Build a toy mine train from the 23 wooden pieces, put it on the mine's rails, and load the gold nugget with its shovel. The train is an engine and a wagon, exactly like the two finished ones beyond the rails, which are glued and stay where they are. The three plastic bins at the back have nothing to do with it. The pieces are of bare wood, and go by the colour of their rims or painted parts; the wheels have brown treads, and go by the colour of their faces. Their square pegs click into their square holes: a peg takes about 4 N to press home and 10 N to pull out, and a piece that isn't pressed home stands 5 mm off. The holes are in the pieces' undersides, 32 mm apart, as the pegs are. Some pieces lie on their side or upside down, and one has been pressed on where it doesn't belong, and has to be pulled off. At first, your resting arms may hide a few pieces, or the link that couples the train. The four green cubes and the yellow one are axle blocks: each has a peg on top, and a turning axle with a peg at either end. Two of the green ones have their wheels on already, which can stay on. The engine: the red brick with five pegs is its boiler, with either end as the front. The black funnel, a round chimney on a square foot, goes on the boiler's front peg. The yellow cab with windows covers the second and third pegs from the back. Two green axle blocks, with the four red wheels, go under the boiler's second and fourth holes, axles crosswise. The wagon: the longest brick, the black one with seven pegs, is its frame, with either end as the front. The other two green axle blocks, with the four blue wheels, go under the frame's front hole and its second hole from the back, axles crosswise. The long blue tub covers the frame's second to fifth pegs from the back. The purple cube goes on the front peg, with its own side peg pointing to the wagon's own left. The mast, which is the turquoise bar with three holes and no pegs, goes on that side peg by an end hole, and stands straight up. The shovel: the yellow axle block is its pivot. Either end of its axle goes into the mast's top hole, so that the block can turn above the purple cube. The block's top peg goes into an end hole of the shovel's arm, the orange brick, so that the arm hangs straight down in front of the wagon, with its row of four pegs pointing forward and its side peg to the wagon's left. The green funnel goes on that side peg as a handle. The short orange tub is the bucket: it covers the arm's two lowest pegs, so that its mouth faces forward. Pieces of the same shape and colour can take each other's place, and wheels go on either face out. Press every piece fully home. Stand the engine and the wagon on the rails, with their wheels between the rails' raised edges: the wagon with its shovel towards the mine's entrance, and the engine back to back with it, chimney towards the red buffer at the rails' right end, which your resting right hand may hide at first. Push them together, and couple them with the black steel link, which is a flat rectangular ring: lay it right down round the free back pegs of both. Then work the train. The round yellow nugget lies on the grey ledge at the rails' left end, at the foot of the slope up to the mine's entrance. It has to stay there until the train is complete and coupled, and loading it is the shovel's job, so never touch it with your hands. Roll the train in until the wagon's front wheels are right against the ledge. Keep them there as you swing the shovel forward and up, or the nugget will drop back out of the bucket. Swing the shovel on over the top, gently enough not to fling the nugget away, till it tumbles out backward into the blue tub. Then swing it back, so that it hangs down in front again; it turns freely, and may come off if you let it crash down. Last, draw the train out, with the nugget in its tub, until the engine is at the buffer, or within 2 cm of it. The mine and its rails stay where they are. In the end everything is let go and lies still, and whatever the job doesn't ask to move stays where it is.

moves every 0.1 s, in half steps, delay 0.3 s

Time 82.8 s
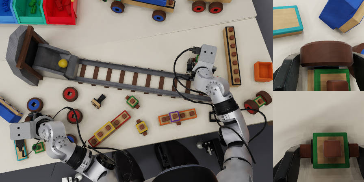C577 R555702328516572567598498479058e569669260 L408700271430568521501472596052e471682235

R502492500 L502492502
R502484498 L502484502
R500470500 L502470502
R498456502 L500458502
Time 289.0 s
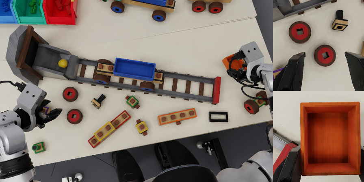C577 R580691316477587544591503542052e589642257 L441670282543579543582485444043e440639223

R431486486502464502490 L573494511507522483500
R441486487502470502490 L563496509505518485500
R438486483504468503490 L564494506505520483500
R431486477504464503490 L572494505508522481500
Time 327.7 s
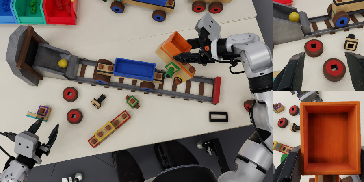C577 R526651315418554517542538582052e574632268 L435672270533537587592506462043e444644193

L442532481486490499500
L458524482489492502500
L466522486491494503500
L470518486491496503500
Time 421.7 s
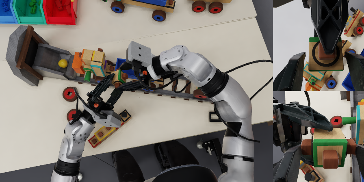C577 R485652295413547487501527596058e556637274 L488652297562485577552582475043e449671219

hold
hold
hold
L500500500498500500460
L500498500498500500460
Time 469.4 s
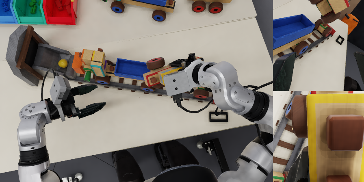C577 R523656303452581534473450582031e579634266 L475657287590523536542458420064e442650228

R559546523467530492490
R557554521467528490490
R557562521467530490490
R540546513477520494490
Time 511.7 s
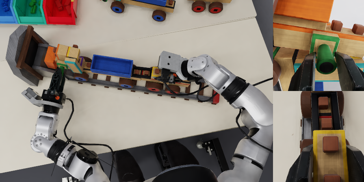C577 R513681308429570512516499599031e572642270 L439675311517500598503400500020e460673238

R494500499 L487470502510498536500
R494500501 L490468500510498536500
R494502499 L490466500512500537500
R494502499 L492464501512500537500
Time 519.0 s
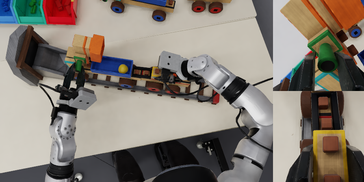C577 R513681308429570512516499599031e572642270 L458653307517500599571569488020e448669220

R494502499 L479494504492504452500
R494500501 L479496506492504452500
R494500499 L479498506491504452500
R494502499 L481502507490506453500
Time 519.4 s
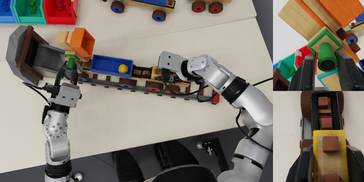C577 R513681308429570512516499599031e572642270 L453650308516500599587547486020e449669222

R494502499 L481504505492506454500
R494502501 L483506505492506452500
R494500499 L485508505492506452500
R494500499 L487508506494506452500
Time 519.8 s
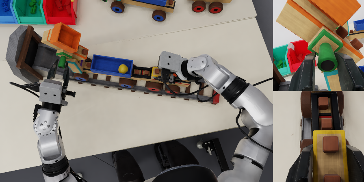C577 R513681308429570512516499599031e572642270 L448650309515500599597521485020e450670225

R494502499 L489510506494506452500
R494502501 L491512506494508452500
R494502499 L491512506494508452500
R492500499 L493514507496508453500
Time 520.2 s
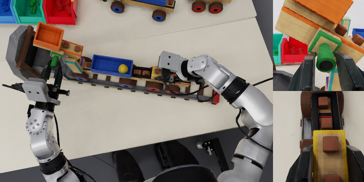C577 R513681308429570512516499599031e572642270 L442652309514501599599494486020e450670227

R492500499 L497514508496508453500
R494502501 L499516508496508453500
R494502501 L501514506496508453500
R494502499 L503516507496508453500e501496508
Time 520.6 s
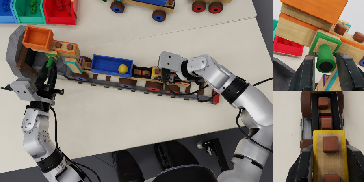C577 R513681308429570512516499599031e572642270 L438655310514501599593466488020e451670229

R494500499 L505514507498508455500
R492500499 L507514507498508455500
R494502499 L509514508498506455500
R494502499 L511514506498506453500
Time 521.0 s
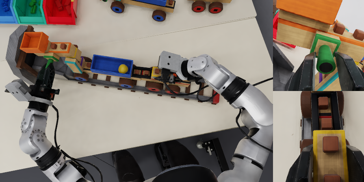C577 R513681308429570512516499599031e572642270 L435660310514502599581442490020e452670231

R494500499 L513516506500506453500
R494502501 L513512506500506453500
R494502501 L515512507500506453500
R494500501 L519510506500506453500
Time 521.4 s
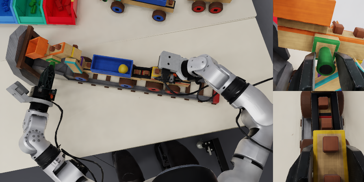C577 R513681308429570512516499599031e572642270 L434666311514503599562422493020e453670232

R492502499 L521512506500506453500
R494502499 L524508504500506455500
R494500499 L524508504500506455500
R492500499 L526506505500506455500
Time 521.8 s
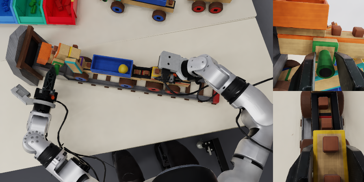C577 R513681308429570512516499599031e572642270 L435671310515503599538408497020e455671233

R494502499 L528510505500504457500
R494502501 L523500506501504470500
R494500501 L521496506503504474500
R494502499 L524496504502506476500
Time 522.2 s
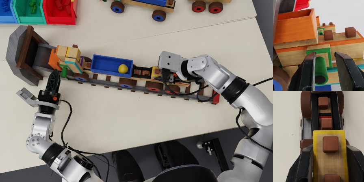C577 R513681308429570512516499599031e572642270 L437675310515502599513401500020e457673234

R492502499 L526498505501506472500
R492502499 L523494506502504480500
R494500499 L523494506502504480500
R494500499 L525498507502506480500
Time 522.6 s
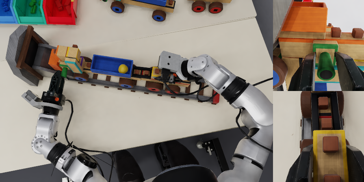C577 R513681308429570512516499599031e572642270 L438678310515502599496400503020e460675235

R494500499 L525496507501506484500
R494502501 L523496508501508492500e514500515
R494502501 L521496508502506498500
R494502501 L521496508502508502500
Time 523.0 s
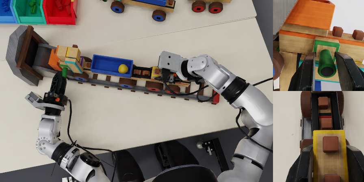C577 R513681308429570512516499599031e572642270 L439678309513501599483401503020e462676236

R494500499 L519496508502506502500
R494500499 L519496508500506502500
R492502499 L515496507
R494502499 L511496504
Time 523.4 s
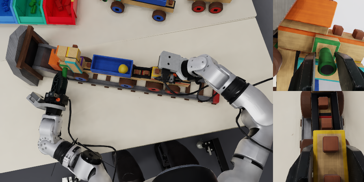C577 R513681308429570512516499599031e572642270 L440678310514500599480402502020e463676237

R494500499 L509498504
R494502499 L506498503
R494502501
R494502501
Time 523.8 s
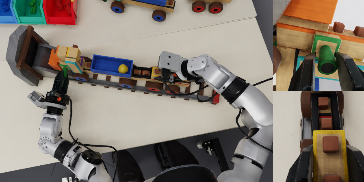C577 R513681308429570512516499599031e572642270 L441678310515500599481402503020e464676238

R494500499
R492500499
R492502499 L498500500500500500516
R494502499 L498500500500500500516
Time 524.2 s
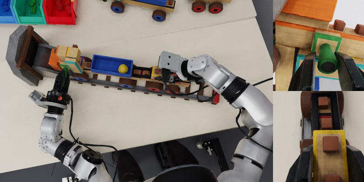C577 R513681308429570512516499599031e572642270 L442677310516500599481402503020e464676238

R494500499 L498500500500500500510
R494500499 L496496499
R494502501 L496496499
R494500501 L496498499
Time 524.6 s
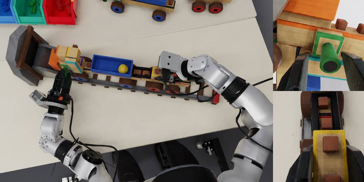C577 R513681308429570512516499599031e572642270 L442678310517500599481402504035e464676238

R494500501
R494502499 L497500483
R494502499 L496502469
R492500499 L491498448
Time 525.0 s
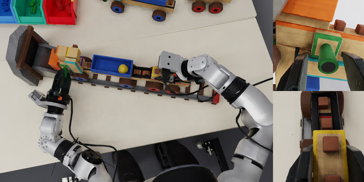C577 R513681308429570512516499599031e572642270 L442677310516500599481402503035e464676238

R492500499 L487496437
R498502498 L492494454
R502502498 L494492477e508502503
R515500497 L497498493e506496511
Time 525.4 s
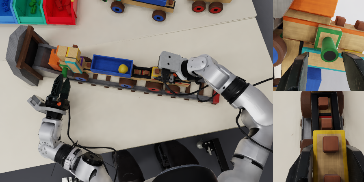C577 R513681308429570512516499599031e573642270 L441678305517501598481402505035e464678236

R527500495 L497504495
R542500491 L499510496
R548500491 L500506498
R555500490
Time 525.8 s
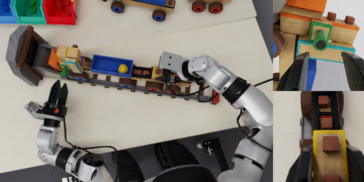C577 R515681308429570512516499599031e574642269 L440676301517499599481402502035e465679236

R557500490
R559500488
R559500488
R540498491
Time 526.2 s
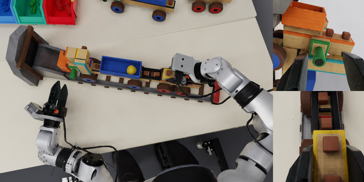C577 R523681307429570512516499599031e580641265 L440677301517500599481402503035e465679236

R532498492
R528500493
R530500493
R521498496 Le504496509
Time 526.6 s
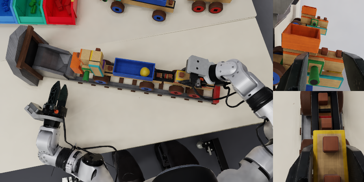C577 R533681305429570513516499599031e585639261 L440677301517500599481402503035e465679236

R517498495 Le504496511
R517498495
R519498495
R517498495
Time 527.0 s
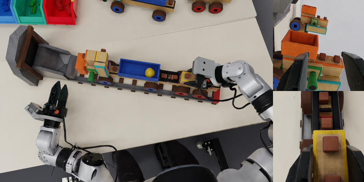C577 R537681304429570512516498599031e587639259 L440677300517499599481402502035e465678236

R511498496
R511498498
R511498498
R509498497
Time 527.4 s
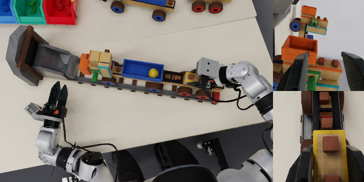C577 R540681304429570512516498599031e588639258 L440677300517500599481402503035e466678237

R507500497
hold
hold
hold
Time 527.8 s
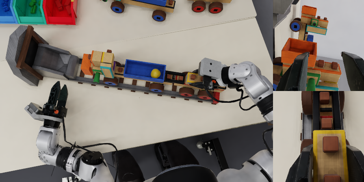C577 R541681304429570512516499599031e588638257 L440677300517500599481402503035e466678237

R502498498500502500514
R502500500500502500513
R500500500500502500511
hold
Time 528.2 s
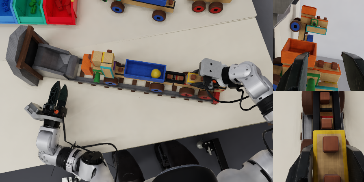C577 R541681303429570512515498599032e588638257 L440677300517500599481402503035e466678237

R496498499
hold
hold
R511488498
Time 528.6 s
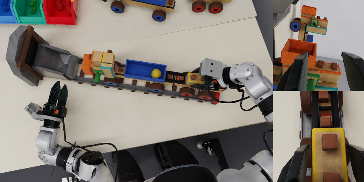C577 R542681304430570513517498599043e588638257 L440677300517500599481402503035e466678237

R521478496
R540458491
R550446491
R536458494
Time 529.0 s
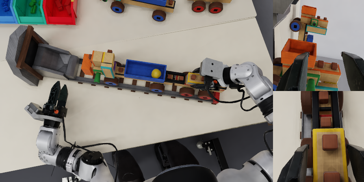C577 R543680303430570513517499599043e589638256 L440677300517500599481402503035e466678237

R516480499
R502494500
R504496503
R504496503
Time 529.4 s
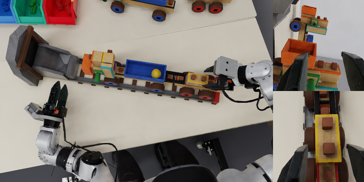C577 R549674302430570513517499599043e591634253 L440677300517500599481402503035e466678237

R504496503
R502496502
hold
hold
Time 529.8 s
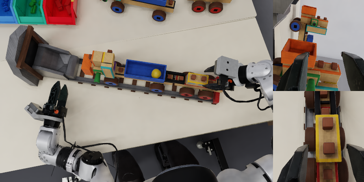C577 R549673302429570512516499599043e591634253 L440677300517500599481402503035e466678237

hold
hold
hold
hold
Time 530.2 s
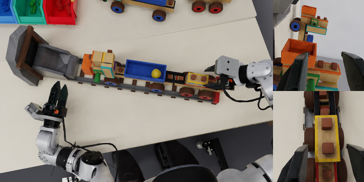C577 R549673302429570513516498599043e591634253 L440677300517500599481402503035e466678237

hold
hold
hold
hold
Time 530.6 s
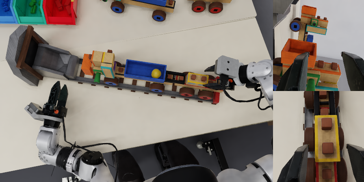C577 R549673302429570513516498599043e591634253 L440677300517500599481402503035e466678237

hold
hold
hold
hold
